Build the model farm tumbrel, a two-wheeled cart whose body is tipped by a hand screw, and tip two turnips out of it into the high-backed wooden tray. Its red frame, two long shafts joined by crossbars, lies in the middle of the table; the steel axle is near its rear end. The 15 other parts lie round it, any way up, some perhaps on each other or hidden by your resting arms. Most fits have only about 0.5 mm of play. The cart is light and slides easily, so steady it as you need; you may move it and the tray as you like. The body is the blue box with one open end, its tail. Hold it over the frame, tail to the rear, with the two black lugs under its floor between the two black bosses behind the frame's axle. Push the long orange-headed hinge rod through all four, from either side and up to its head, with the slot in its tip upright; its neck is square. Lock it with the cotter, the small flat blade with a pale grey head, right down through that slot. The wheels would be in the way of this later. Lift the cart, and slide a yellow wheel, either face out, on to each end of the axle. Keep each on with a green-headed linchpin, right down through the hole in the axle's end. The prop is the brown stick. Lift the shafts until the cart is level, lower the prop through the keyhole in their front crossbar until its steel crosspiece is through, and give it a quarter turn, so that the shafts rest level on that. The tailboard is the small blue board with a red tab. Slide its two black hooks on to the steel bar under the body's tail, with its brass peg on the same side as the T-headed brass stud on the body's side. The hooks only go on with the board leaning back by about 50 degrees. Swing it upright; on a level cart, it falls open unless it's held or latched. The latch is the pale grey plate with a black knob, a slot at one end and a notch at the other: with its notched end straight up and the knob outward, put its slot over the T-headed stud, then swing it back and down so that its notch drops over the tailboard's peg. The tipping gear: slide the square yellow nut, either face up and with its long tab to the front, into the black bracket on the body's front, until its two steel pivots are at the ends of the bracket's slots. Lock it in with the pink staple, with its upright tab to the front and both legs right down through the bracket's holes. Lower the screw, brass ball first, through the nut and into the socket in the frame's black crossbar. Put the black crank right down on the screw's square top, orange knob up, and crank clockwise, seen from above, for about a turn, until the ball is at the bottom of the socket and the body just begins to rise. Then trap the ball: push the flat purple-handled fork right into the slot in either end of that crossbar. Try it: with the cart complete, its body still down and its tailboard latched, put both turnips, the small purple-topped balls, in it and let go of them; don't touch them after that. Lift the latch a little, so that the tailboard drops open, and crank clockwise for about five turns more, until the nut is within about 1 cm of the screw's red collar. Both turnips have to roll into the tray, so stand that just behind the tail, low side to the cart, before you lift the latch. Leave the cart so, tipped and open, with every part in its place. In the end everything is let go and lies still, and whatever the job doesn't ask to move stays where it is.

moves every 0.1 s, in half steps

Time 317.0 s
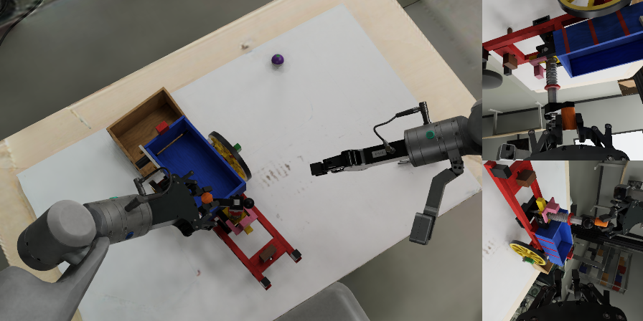C572 R538707312411545492457412479014e655635282 L497705301562571533458494591018e429631210

hold
R506502502494504498511 L498502499498500499514
R511506504487508495511 L498502499498500499507
R519512506481510494507 L496496500
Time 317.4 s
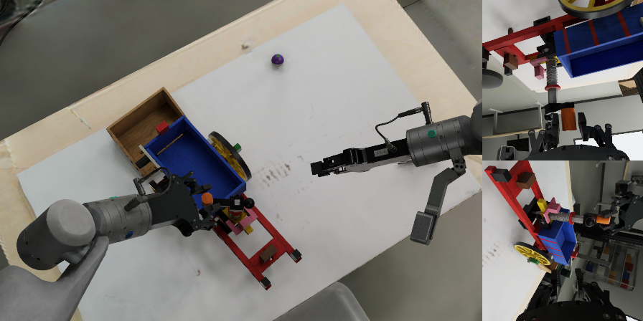C572 R539707313412546492455412487023e656635281 L497705301562571533458495591025e429631210

R527514508477512493500 L496490499
R538522513474514490500 L490482498
R545526516472516489500 L486472497
R554530517470518488500 L485464494
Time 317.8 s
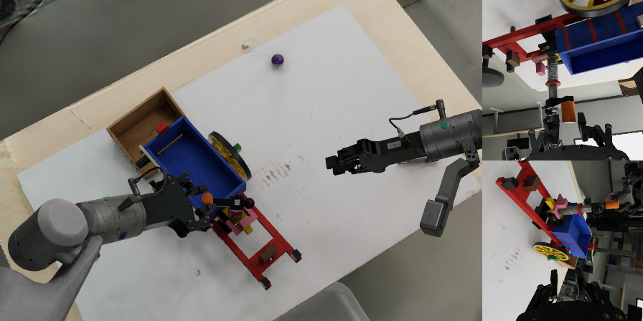C572 R547711315414550492449415510024e656634280 L495702300562571532458495591025e429630208

R557532518470518488500 L483458493
R561534520472518489500 L488472497
R564536519472518489500 L495488502
R541524512483510493500
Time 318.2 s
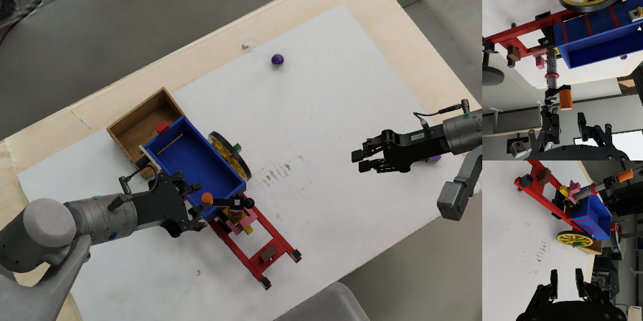C572 R558717319417555492446423533024e657633278 L494698299562571533458495591025e429629206

R541522512483510493500
R554528515476516490500
R544526513484512491500
R544526513483512493500
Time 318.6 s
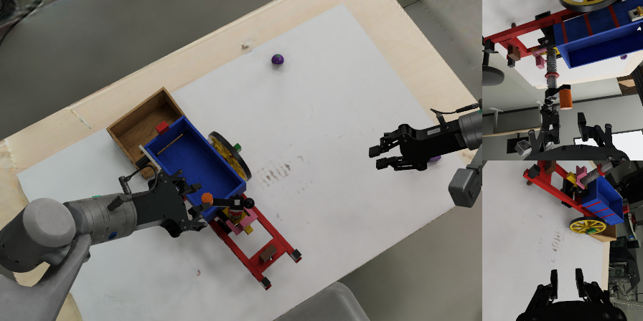C572 R567721322419558492446431547024e657632278 L494698299562571533458495591025e429628206

R554530515476516490500
R544528513482512491500
R542528513483512493500
R552534514478516491500
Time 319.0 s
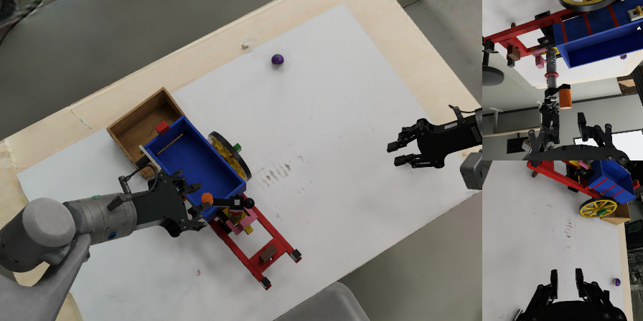C572 R577726325421561491448442563024e657633279 L494698300562571533458495591025e429628206

R545528511483512493500
R543528511483512493500
R552536514476518490500
R541530510484512491500
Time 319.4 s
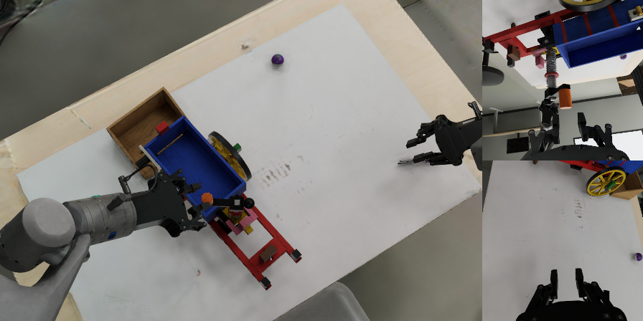C572 R586732328423564491453454575024e656634281 L494698300562571533458495591025e429628206

R541530510484512491500
R551536514476518490500
R539530509484512491500
R535530510484514491500
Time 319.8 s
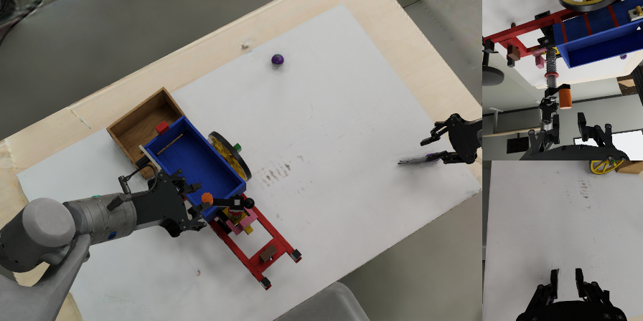C572 R595737331426566490459467585024e655636283 L494698300562571533458495591025e429628206

R544536513478520491500
R534528507485512494500
R528528505486512492500
R529532507481516493500
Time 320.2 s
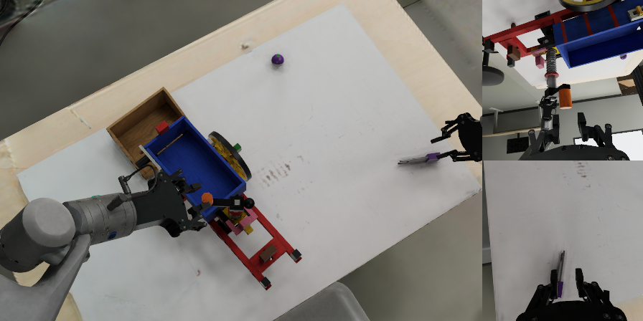C572 R602742333428569490468480593024e653639285 L494698300562571533458495591025e429628206

R528528505483514493500
R523526503486512492500
R518524503486512492500
R514522501488510493500
